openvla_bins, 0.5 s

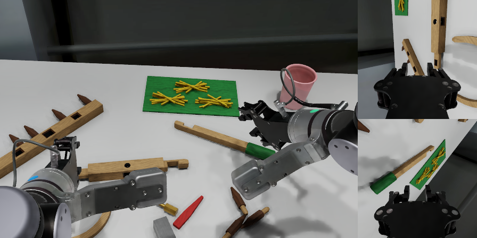R 130 9 687, -39 -3 92, -58 -77 -27, 29. L -166 62 604, -7 -18 98, 1 98 18, 35. Camera 577, 5 -71 -71

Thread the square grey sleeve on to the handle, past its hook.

126 130 134 132 125 56 108 134 140 122 104 116 174 127
